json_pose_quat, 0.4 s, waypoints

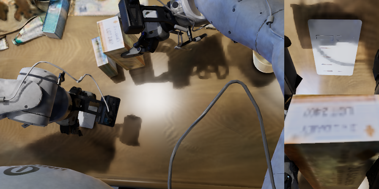R 417 18 142, -23 92 -31, 97 25 0, 76. L 256 142 35, 0 0 -100, -99 16 0, 83. Camera 146 -200 851, 19 22 -96, 4 -98 -21
{"right": {"position": [0.417, 0.018, 0.142], "rotation": [0.463, -0.496, -0.640, -0.361], "gripper": 0.076}, "left": {"position": [0.256, 0.142, 0.035], "rotation": [0.001, -0.647, 0.763, -0.001], "gripper": 0.083}}

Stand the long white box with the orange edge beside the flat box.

{"right": {"position": [0.417, 0.021, 0.135], "rotation": [0.482, -0.483, -0.632, -0.368], "gripper": 0.070}, "left": {"position": [0.256, 0.142, 0.033], "rotation": [-0.003, -0.648, 0.761, -0.004], "gripper": 0.082}}
